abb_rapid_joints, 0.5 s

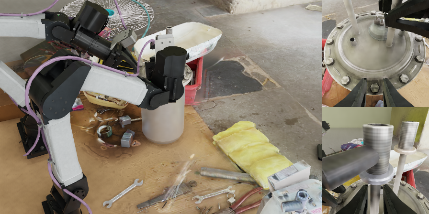R joints 10 88 53 28 -64 -8, 358 29 298, 27 96 -5, 96 -27 4, 17. L joints -15 56 49 -28 9 8, 302 82 257, 75 -36 -55, -45 -89 -2, 19. Camera -86 -905 859, 35 74 -58, 90 -44 0
T_ROB_R: MoveAbsJ [10.4,87.5,53.3,27.8,-64.0,-8.2], vmax, fine, tool0;
T_ROB_R: g_MoveTo 17.1;
T_ROB_L: MoveAbsJ [-14.5,55.7,49.5,-27.9,9.4,7.7], vmax, fine, tool0;
T_ROB_L: g_MoveTo 18.6;

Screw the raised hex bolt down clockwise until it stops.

T_ROB_R: MoveAbsJ [11.0,87.6,53.5,27.1,-64.9,-9.1], vmax, fine, tool0;
T_ROB_R: g_MoveTo 0.0;
T_ROB_L: MoveAbsJ [-31.0,57.6,52.3,-31.1,-25.0,-16.9], vmax, fine, tool0;
T_ROB_L: g_MoveTo 19.3;
